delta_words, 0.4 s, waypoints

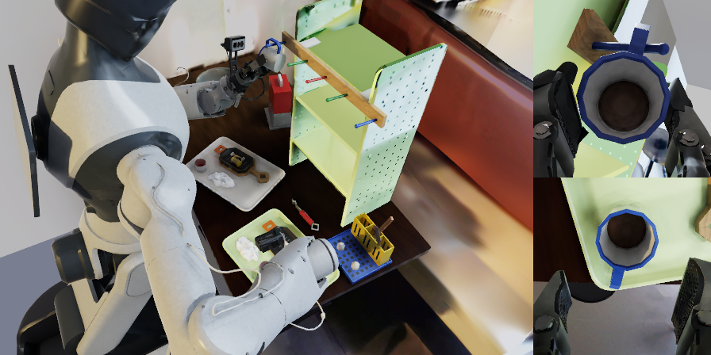R 48 978 481, -16 94 30, 88 0 47, 77. L 8 639 974, 66 -73 -17, -58 -35 -74, 58. Camera 1077, 0 76 65, 100 0 0

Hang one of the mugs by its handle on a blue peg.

R open 1 L right 6 down 5 away 2 tipaway 0 close 40
